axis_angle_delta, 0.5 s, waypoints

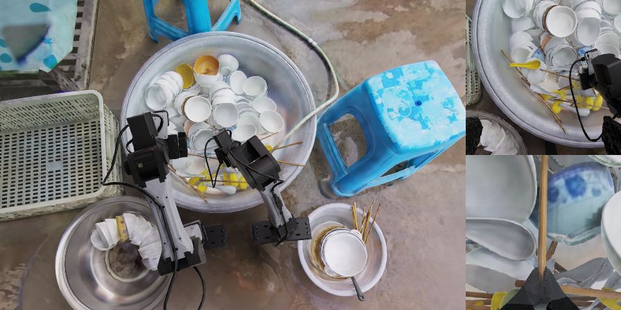R 358 22 153, 40 13 -91, 31 -95 1, 6. L 270 197 575, 47 0 -88, 1 -100 0, 94. Camera -21 24 1418, 27 -2 -96, -9 -100 0

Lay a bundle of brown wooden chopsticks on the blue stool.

right position: 0.5 0.2 0.2; rotation: 0.90 -0.43 0.00 0.6; gripper: 0.0
